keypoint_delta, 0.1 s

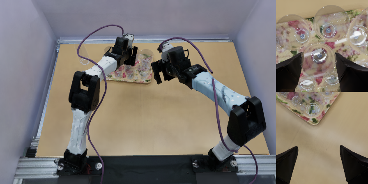R 112 794 555, -38 65 66, 87 0 50, 82. L -66 899 726, 21 65 73, 96 0 -28, 62. Camera 972, -1 87 49, 100 1 0

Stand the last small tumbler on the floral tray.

R500500500496500498504500502 L500497498514502494486503503
